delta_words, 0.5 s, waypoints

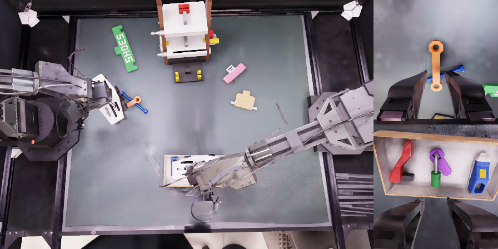R 36 728 42, -1 99 16, -100 0 -6, 29. L -205 761 226, 16 98 12, -47 -3 88, 26. Camera 802, 0 98 21, 100 0 0

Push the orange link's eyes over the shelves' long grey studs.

R right 0 open 1 L right 1 down 21 tipaway 0 open 1
